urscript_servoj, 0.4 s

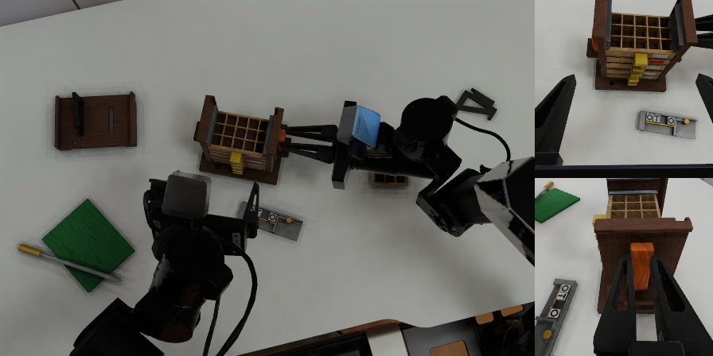R joints 23 114 -34 -68 43 -9, 351 -59 101, 40 90 -17, 91 -41 -1, 16. L joints -52 94 -54 -7 23 -19, 302 51 146, 76 -37 -53, -39 -92 8, 97. Camera 160 20 839, 19 -5 -98, -24 -97 0
servoj([0.4075, 1.9945, -0.5925, -1.1856, 0.7426, -0.1649]) # right
rq_move(214) # right
servoj([-0.9105, 1.6347, -0.9478, -0.1270, 0.3982, -0.3320]) # left
rq_move(0) # left

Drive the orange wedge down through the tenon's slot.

servoj([0.4046, 2.0131, -0.5788, -1.2155, 0.7469, -0.1650]) # right
rq_move(222) # right
